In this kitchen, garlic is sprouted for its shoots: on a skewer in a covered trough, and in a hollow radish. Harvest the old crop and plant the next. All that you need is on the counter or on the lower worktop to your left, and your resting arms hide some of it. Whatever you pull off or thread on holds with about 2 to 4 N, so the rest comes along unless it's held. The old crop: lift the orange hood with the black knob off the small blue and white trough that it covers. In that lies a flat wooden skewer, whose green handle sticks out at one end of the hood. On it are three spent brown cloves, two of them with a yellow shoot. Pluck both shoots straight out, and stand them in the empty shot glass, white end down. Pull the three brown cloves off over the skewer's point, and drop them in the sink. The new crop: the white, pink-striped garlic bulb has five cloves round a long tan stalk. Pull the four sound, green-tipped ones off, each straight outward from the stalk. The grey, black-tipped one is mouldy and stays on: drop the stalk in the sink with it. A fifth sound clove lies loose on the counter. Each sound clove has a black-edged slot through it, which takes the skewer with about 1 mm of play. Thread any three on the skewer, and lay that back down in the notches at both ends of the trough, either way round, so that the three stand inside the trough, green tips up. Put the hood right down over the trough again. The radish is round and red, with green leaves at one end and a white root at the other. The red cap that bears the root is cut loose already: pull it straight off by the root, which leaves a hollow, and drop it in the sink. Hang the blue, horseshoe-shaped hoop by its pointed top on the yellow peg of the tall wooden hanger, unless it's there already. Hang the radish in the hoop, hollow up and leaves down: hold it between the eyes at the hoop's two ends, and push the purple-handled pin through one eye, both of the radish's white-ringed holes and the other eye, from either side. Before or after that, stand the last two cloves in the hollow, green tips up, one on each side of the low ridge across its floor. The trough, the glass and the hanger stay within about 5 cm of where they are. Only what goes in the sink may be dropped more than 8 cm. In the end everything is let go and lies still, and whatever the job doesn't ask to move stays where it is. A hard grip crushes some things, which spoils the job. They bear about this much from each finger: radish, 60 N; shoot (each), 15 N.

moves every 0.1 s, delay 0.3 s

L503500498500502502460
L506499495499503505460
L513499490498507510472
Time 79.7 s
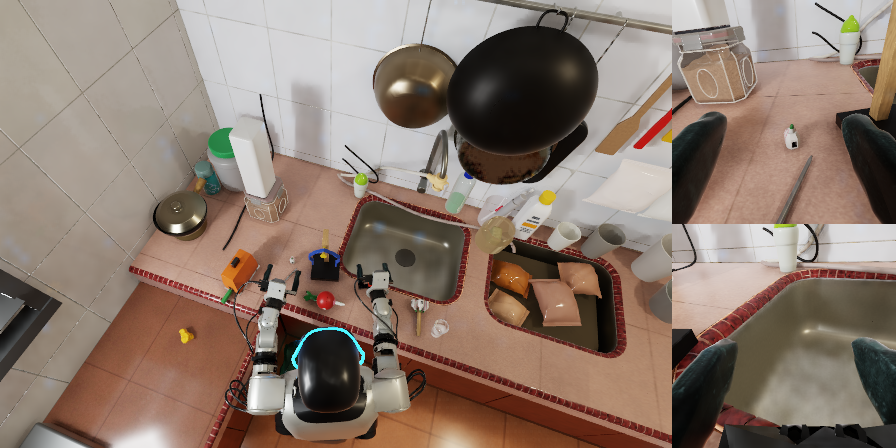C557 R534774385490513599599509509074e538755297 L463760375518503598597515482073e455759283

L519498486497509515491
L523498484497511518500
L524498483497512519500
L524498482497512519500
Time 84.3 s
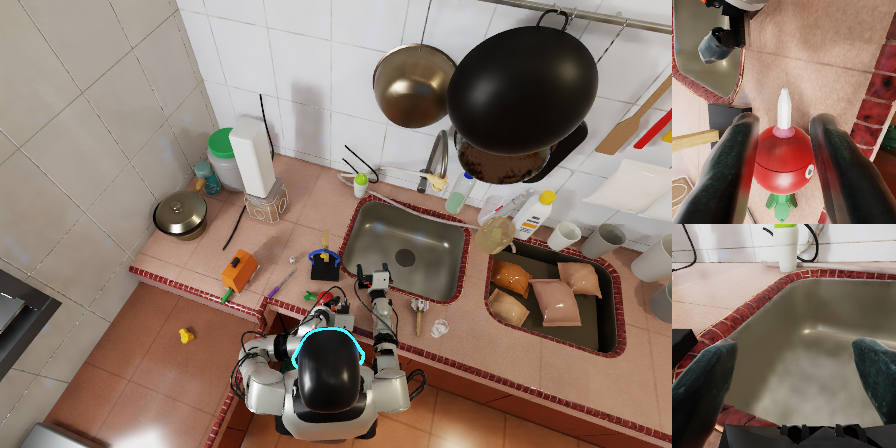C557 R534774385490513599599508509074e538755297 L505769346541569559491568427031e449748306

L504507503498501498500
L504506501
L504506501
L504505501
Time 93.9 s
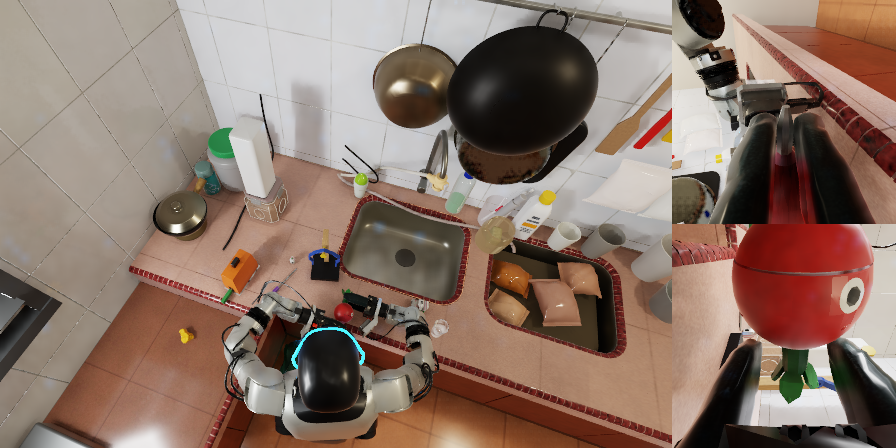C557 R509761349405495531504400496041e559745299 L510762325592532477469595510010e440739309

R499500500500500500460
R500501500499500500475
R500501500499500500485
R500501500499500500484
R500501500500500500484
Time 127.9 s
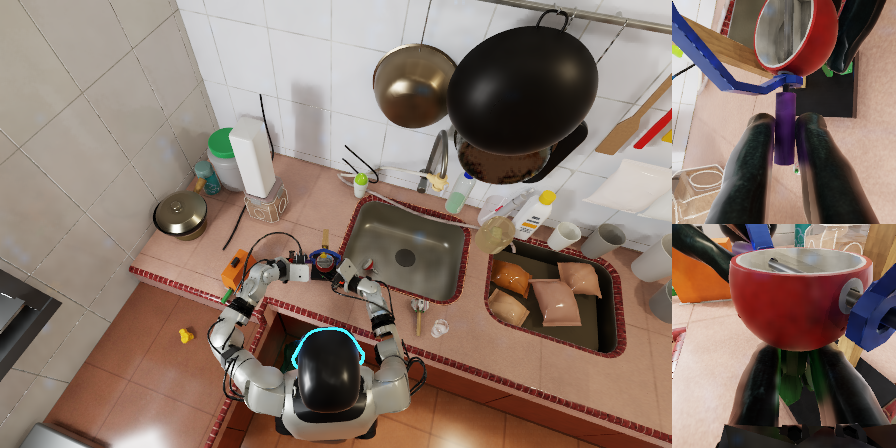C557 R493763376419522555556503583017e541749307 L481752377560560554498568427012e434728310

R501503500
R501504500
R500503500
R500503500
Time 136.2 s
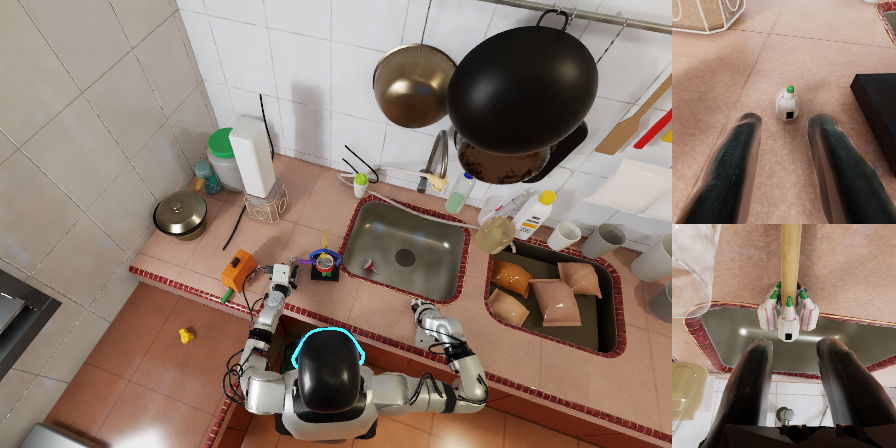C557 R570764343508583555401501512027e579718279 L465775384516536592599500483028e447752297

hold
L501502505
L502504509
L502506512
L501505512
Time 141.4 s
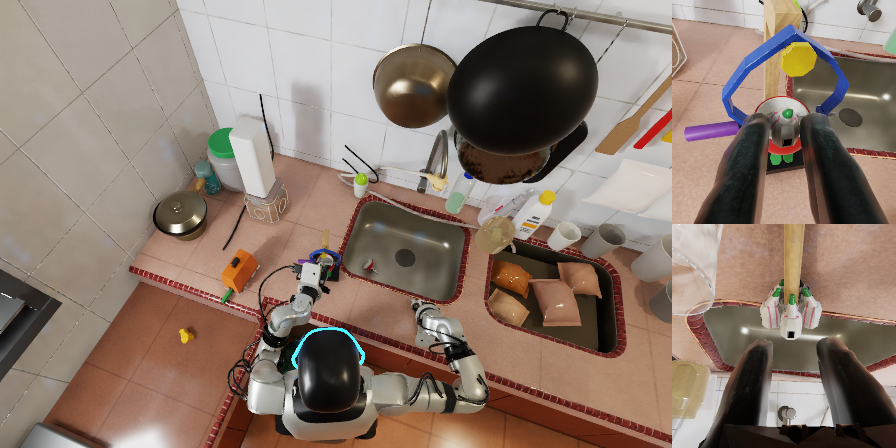C557 R570764344508583556401501513027e579718279 L493742369527535590596494473018e457751304

L504505512499497501490
L503504510499497501490
L503504508
L503504507499498501490
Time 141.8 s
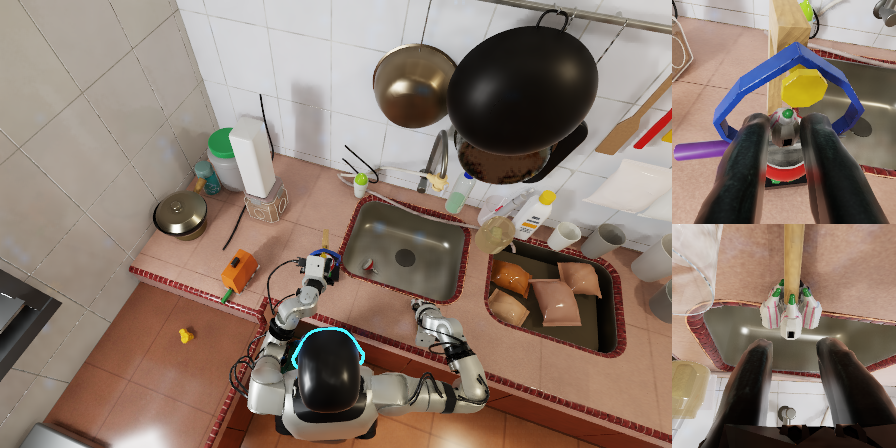C557 R570764344508583556401501513027e579718279 L494743375522536591598494479018e460749307

L503503506
L503503505500498500490
L503503505
L503502503
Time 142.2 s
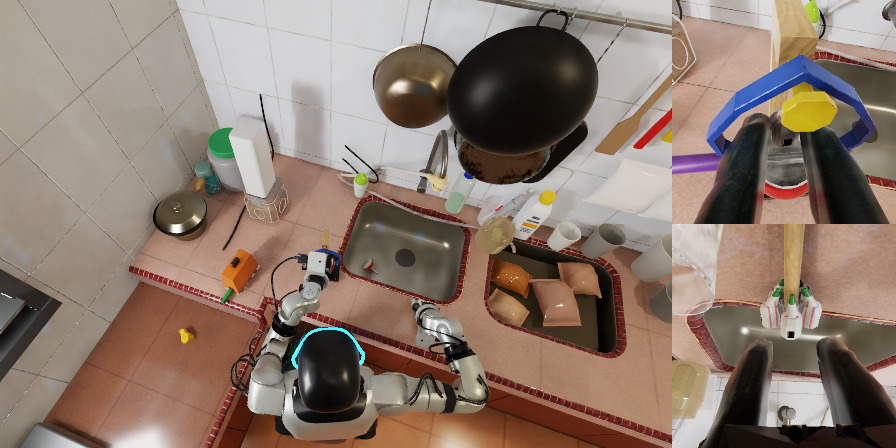C557 R570764344508583556401501513027e579718279 L495743378519536591598494482018e462748309

L502502501
L502502499
L502502499
L502502499
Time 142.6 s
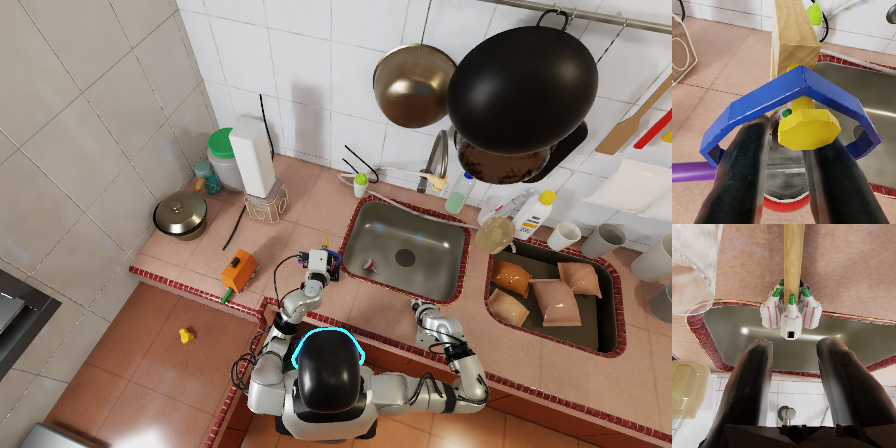C557 R570764344508583556401501513027e579718279 L495743379517536592598494484018e463748309

L502502499
L501502500
hold
hold
hold
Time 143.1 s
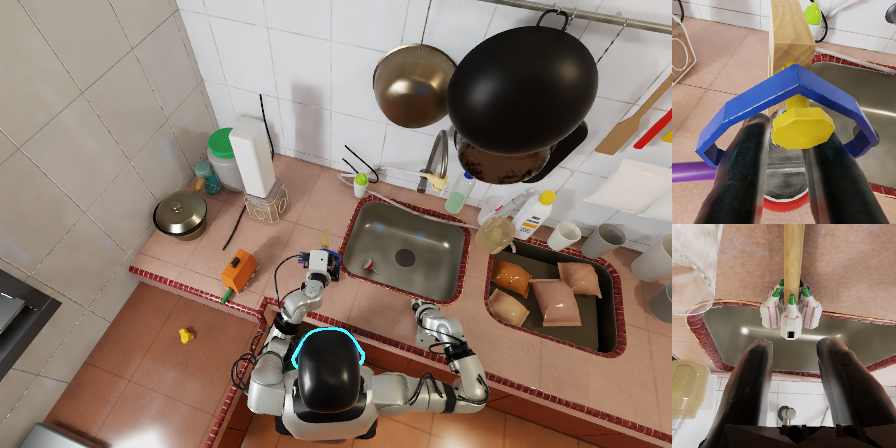C557 R570764344508583556401501513027e579718279 L496743379517536592598494484018e463748309

hold
L500504500
L500507500
L499508500
L499507500
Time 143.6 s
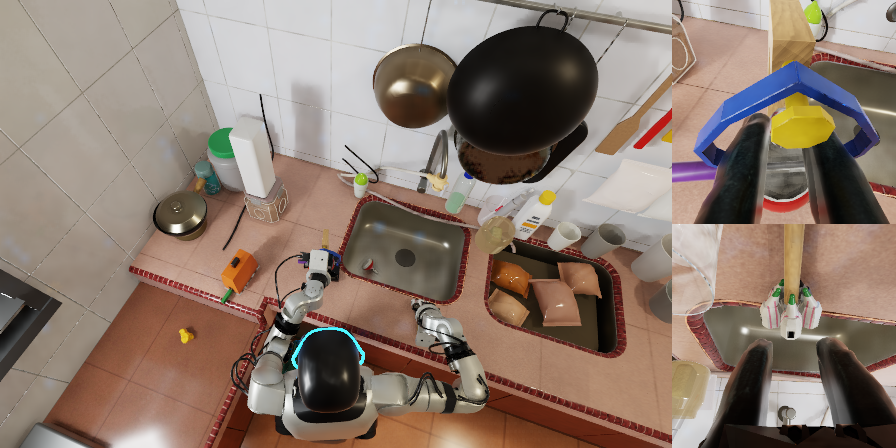C557 R570764344508583556401501513027e579718279 L496744379517536592598494484018e463748309

L499506500499500501490
L499506500
L498507500
L498505500
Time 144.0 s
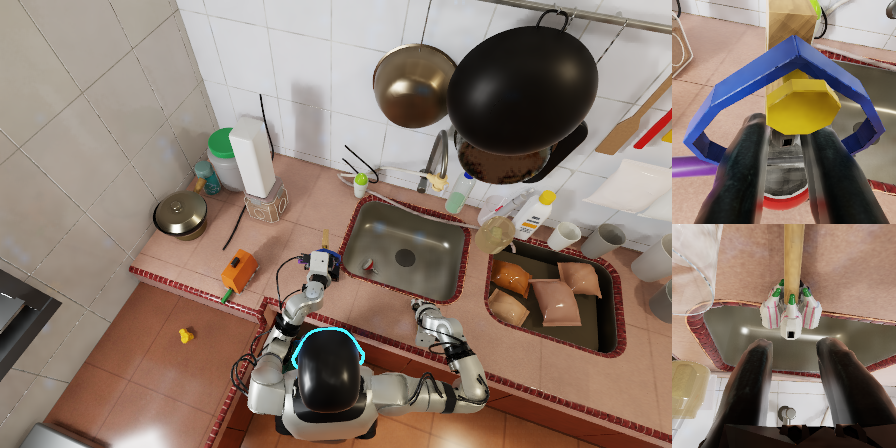C557 R570764344508583556401501513027e579718279 L496746379518536592598494483018e462749308

L498502500
L499501500
hold
L498501500
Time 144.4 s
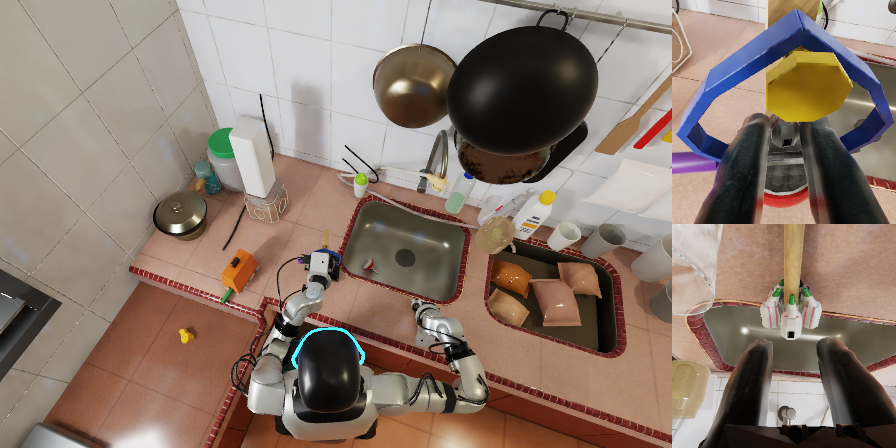C557 R570764344508583556401501513027e579718279 L496747379518537591598494483018e462749308

L498501501
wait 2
L500500500500500500514
L499500500500500500510
L500500500500500500506
hold
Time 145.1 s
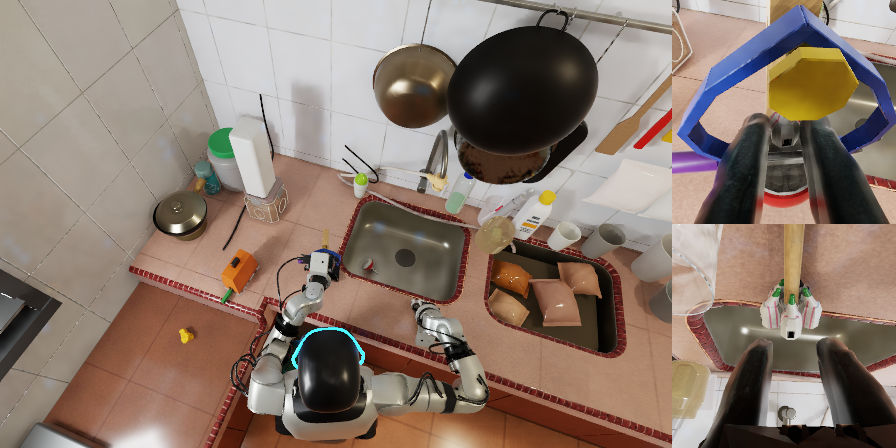C557 R570764344508583556401501513027e579718279 L496748379518537591598495483020e462749308

hold
hold
L498496493
L497493488
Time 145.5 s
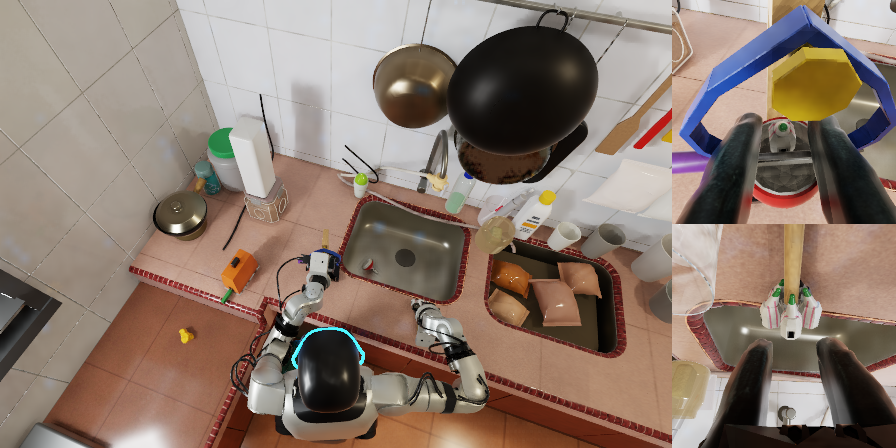C557 R570764344508583556401501513027e579718279 L496748379518537591598495483028e462749308

L498491485
L500493489
L500495491
L500496491
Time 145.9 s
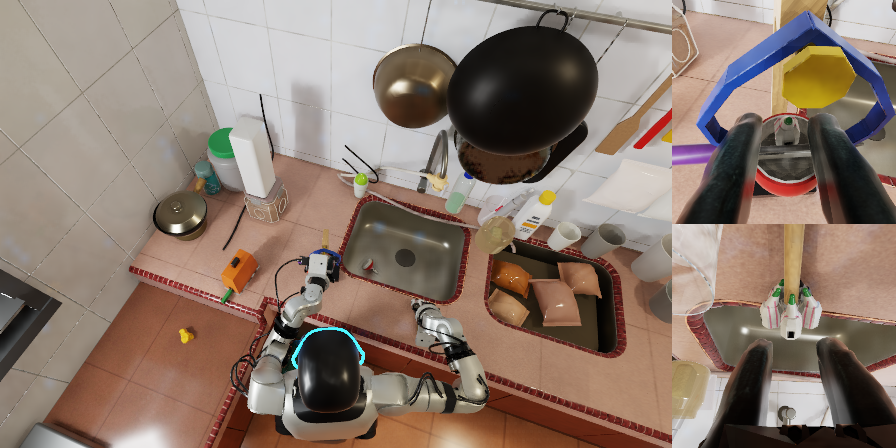C557 R570764344508583556401501513027e579718279 L495746377516537592599496484028e462750307

L501496491
L501496491
L501496491
L501498494
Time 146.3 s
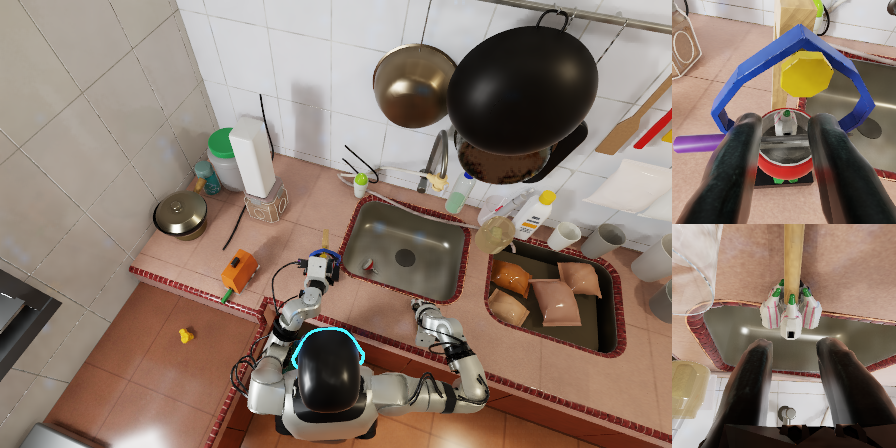C557 R570764344508583556401501513027e579718279 L494744374516536592599496484028e462750306

L501498495
L501499495
L501500495
L502501497
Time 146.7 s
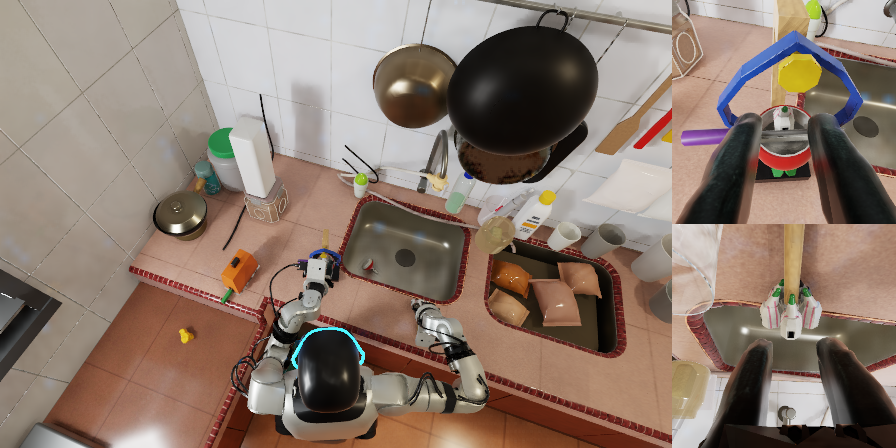C557 R570764344508583556401501513027e579718279 L494743372517536592599496484028e463751306

L503501498
L503501498
L503501498
L502501499
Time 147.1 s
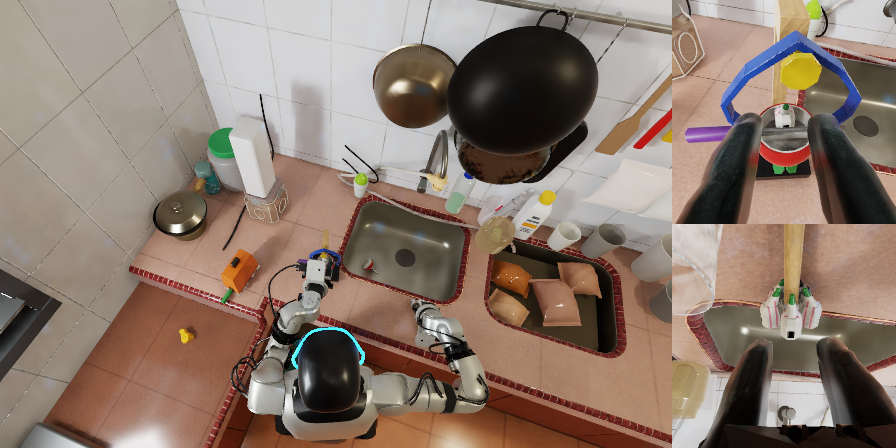C557 R570764344508583556401501513027e579718279 L494742371517536592599496484028e463751306

L502500499
hold
hold
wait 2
R500504502
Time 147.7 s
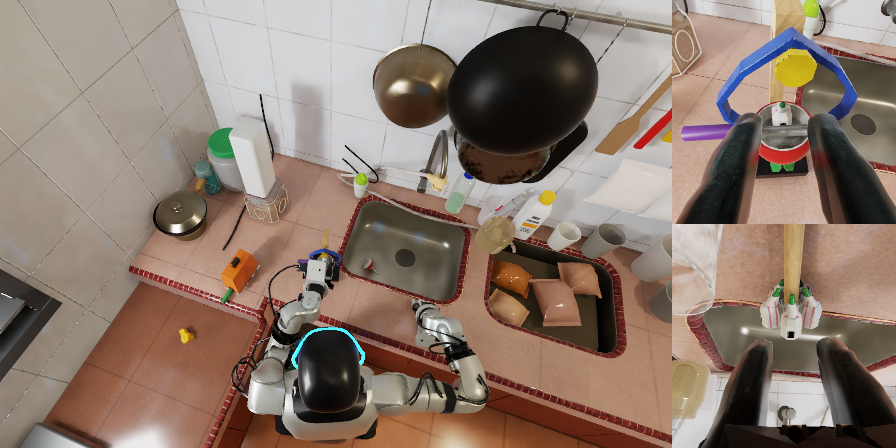C557 R570764344508583556401501513027e579718279 L494743371517537591598495483028e463751306

R501509505
R502512507
R503513506498501500500
R503512505
R502511503
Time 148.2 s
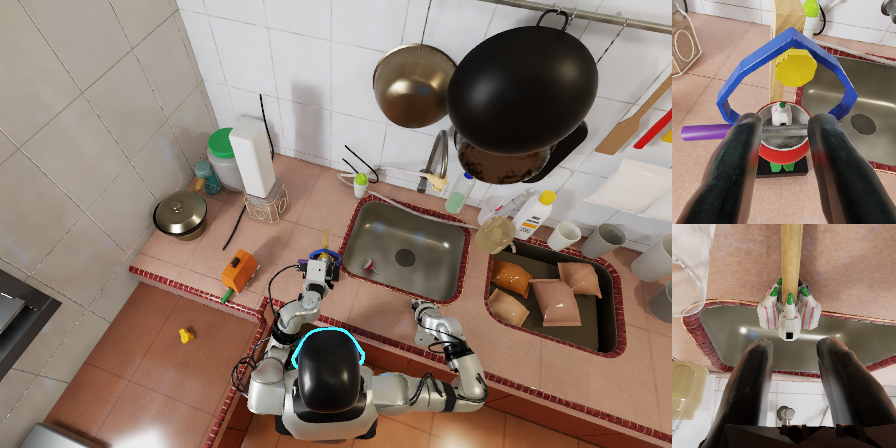C557 R570765345508582556401501512027e579720280 L494743371517537591598495483028e463751306

R502511502
R501509503
R501506502
R501506501
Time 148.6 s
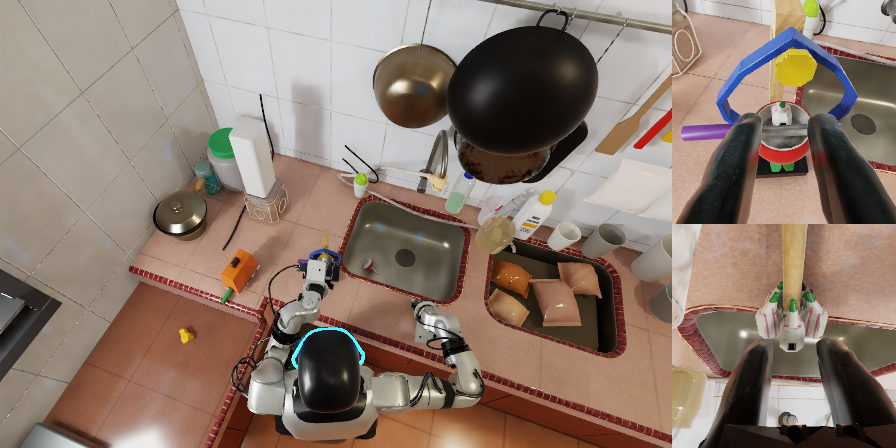C557 R571768347508583555401501513027e578722283 L494743371517537591598495483028e463751306

R500505502
R500504502
hold
hold
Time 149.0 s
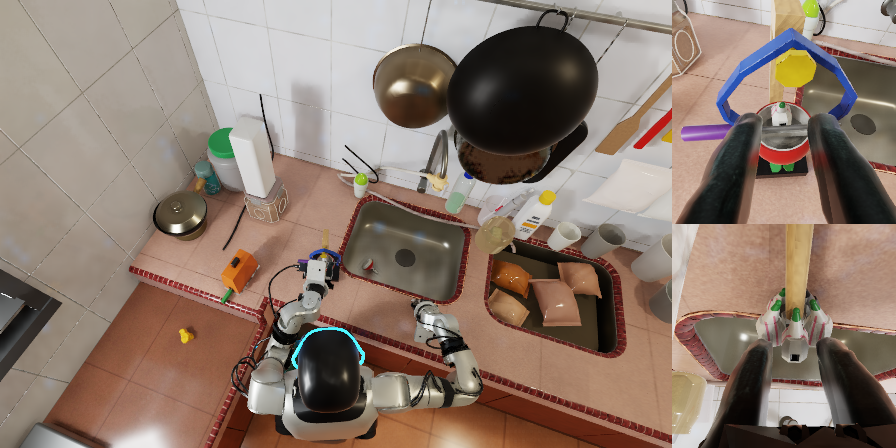C557 R571771348508583555401501514027e578723283 L494742371518537591598495483028e463751306

hold
hold
hold
hold
